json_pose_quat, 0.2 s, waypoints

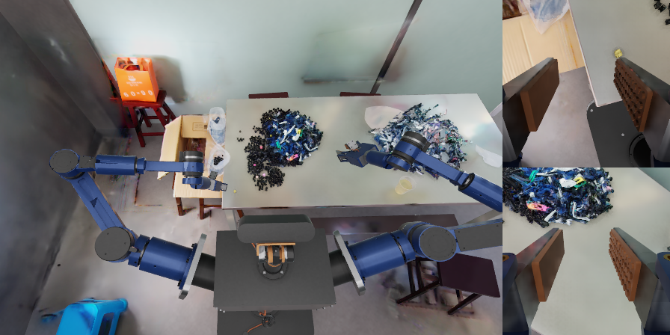R 432 -325 273, 65 16 -74, 50 -83 26, 36. L 349 201 140, 40 -11 -91, -26 -96 0, 44. Camera -177 42 1191, 50 1 -86, -1 -100 -2
{"right": {"position": [0.432, -0.325, 0.273], "rotation": [0.027, 0.885, 0.294, 0.360], "gripper": 0.036}, "left": {"position": [0.349, 0.201, 0.140], "rotation": [0.028, 0.968, -0.130, 0.213], "gripper": 0.044}}

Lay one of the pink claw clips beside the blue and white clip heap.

{"right": {"position": [0.459, -0.274, 0.238], "rotation": [0.004, 0.887, 0.320, 0.334], "gripper": 0.026}, "left": {"position": [0.350, 0.203, 0.142], "rotation": [0.028, 0.968, -0.129, 0.213], "gripper": 0.045}}
